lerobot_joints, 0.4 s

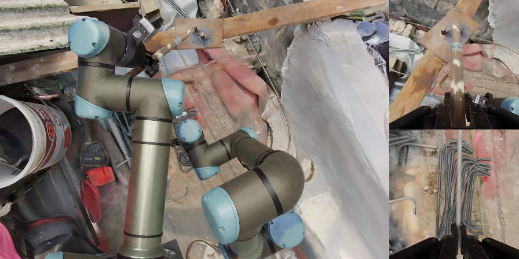R joints 95 -70 137 -162 -89 189, 407 -38 58, 9 2 -100, -6 -100 -2, 6. L joints 63 -82 73 -96 -106 -137, 571 -11 539, 10 -36 -93, -95 -31 2, 22. Camera 172 21 1499, 18 -7 -98, -37 -93 0
{"right_j1.pos": 95.1, "right_j2.pos": -70.2, "right_j3.pos": 136.9, "right_j4.pos": -162.5, "right_j5.pos": -89.4, "right_j6.pos": 189.2, "right_grip.pos": 6, "left_j1.pos": 63.0, "left_j2.pos": -82.3, "left_j3.pos": 72.5, "left_j4.pos": -96.3, "left_j5.pos": -106.0, "left_j6.pos": -136.6, "left_grip.pos": 25}

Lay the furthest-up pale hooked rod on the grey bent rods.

{"right_j1.pos": 96.6, "right_j2.pos": -52.8, "right_j3.pos": 136.5, "right_j4.pos": -179.9, "right_j5.pos": -88.6, "right_j6.pos": 196.8, "right_grip.pos": 0, "left_j1.pos": 63.0, "left_j2.pos": -82.3, "left_j3.pos": 72.5, "left_j4.pos": -96.3, "left_j5.pos": -106.0, "left_j6.pos": -136.6, "left_grip.pos": 0}
